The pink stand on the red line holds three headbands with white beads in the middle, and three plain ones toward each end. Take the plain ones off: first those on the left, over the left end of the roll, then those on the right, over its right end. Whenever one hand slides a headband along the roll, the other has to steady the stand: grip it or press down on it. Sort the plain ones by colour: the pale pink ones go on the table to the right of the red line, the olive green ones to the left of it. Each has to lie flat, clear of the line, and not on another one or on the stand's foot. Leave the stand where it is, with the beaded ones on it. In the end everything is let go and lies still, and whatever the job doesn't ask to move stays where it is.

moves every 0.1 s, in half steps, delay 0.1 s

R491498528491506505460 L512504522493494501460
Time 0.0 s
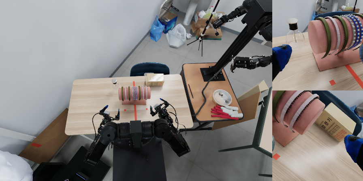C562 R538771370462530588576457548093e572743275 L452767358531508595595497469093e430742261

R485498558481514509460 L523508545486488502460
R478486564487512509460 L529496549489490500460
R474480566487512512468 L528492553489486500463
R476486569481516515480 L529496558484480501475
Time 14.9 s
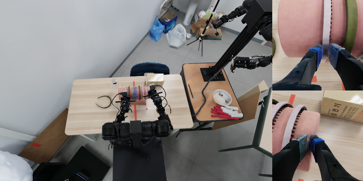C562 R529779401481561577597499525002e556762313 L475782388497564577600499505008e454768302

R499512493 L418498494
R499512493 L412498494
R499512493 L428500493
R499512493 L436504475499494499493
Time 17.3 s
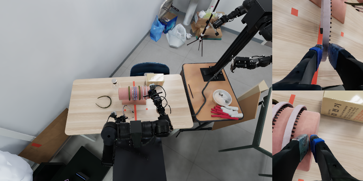C562 R529779401481561577597499525002e556762313 L474794348536562570575437517008e453751258

R499512493 L556510516504510477493
R499512493 L555512515502506476493e496522525
R499512493 L563518515499506473493e498524530
R499512493 L551514507496506481493
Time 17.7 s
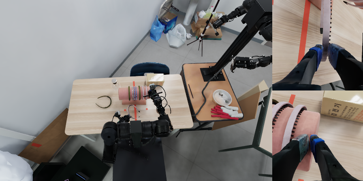C562 R529779401481561577597499525002e556762313 L486797350549554568564425513008e454755262

R499512493 L544514509496504481493
R499512493 L554516507495502474493
R499512493 L562524505492502471493
R499512493 L559522505492502471493e502518528
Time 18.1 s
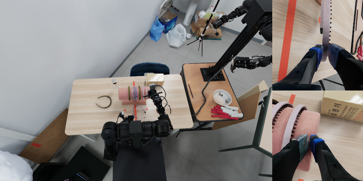C562 R529779401481561577597499525002e556762313 L495802350559549564553417515008e455758267

R499512493 L552520503492500474493e495518530
R499512493 L547520500494502479493
R499512493 L524514502498502489493
R500512492 L521512505498500489493
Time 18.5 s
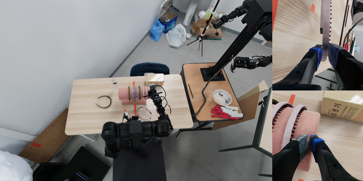C562 R529779401481561577597499525002e556762313 L505807350567543561540410520008e456761271

R500512492 L525510504498498486493
R499512493 L523510501496498490493e495508515
R499512493 L517508503497500491493e491508517
R500512492 L515508502499502493493
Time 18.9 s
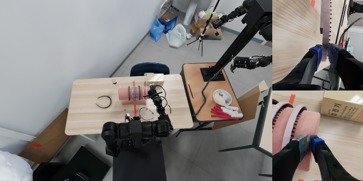C562 R529779401481561577597499525002e556762313 L509809350569539560532408523008e458763273

R499512493 L508514503499500496493
R499512493 L505504506
R500512492 L505502506502500496493
R499512493 L507504504
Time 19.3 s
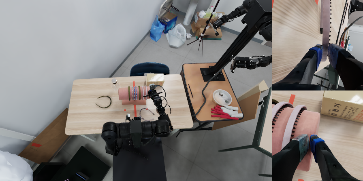C562 R529779401481561577597499525002e556762313 L510812349570539559531408524008e457763275

R499512493 L506504503
R499512493 L504502504
R499512493 L503502506
R499512493 L503502506500498497540
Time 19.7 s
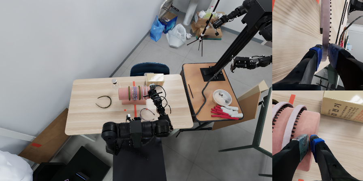C562 R529779401481561577597499525002e556762313 L511813349571538559530408524008e458764276

R499512493 L501502504500498497540
R499512493 L501498504501500499540
R500512492 L500496506501500499534
R500512492 L501494507501500499520
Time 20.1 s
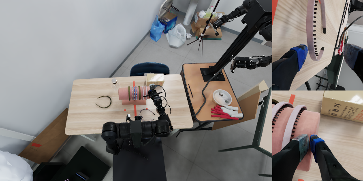C562 R529779401481561577597499525002e556762313 L511814349571538559529408525056e458764277

R499512493 L500494506501498499509
R500512492 L501496504
R499512493
R499512493
